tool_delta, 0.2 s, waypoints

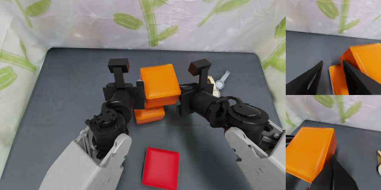R 106 409 192, -43 61 66, 90 20 40, 0. L -36 407 208, 12 59 80, 99 -14 -5, 54. Base. Camera 552, 0 92 39, 100 -1 0

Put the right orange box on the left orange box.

R490481503504498496500 L486482486504501496501 B500500500
